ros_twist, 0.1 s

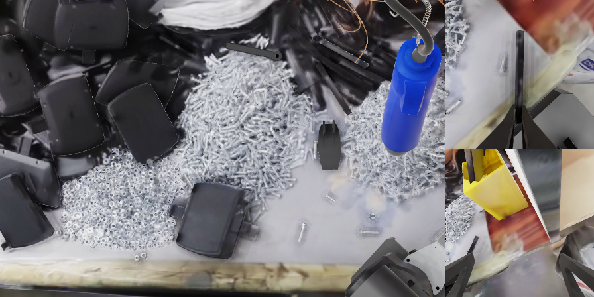R 441 -238 65, 77 0 -63, -33 -86 -39, 99. L 465 -92 26, 28 -29 -91, -70 -71 1, 7. Camera 306 11 1139, 27 11 -96, 3 -99 -10

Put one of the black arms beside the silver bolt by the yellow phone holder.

right_twist: {linear: {x: 0.000, y: 0.000, z: 0.000}, angular: {x: 0.00, y: 0.00, z: 0.00}}
right_gripper: {position: 0.099}
left_twist: {linear: {x: 0.006, y: -0.006, z: -0.024}, angular: {x: 0.00, y: 0.00, z: 0.00}}
left_gripper: {position: 0.000}
